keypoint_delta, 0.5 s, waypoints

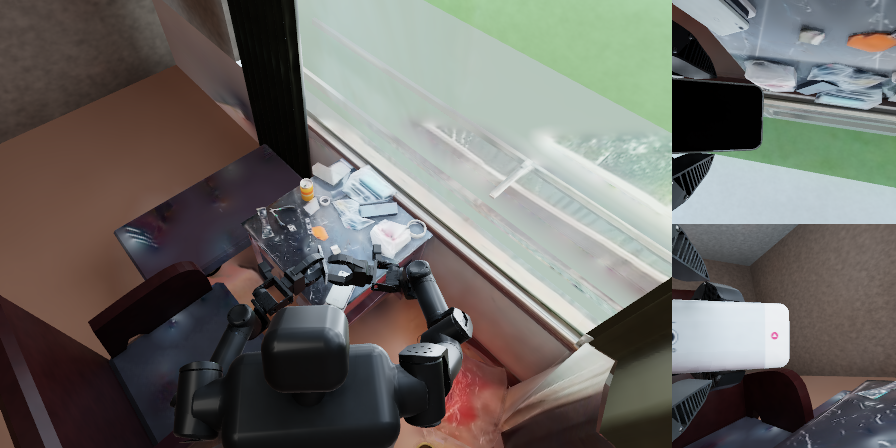R -42 1231 640, -99 -3 15, -5 98 -19, 87. L -52 1241 665, 75 15 64, 3 -98 19, 71. Camera 1420, 0 83 55, 100 0 0

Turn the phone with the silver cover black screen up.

R555499510486523492514534503 L480491505507566492473526496
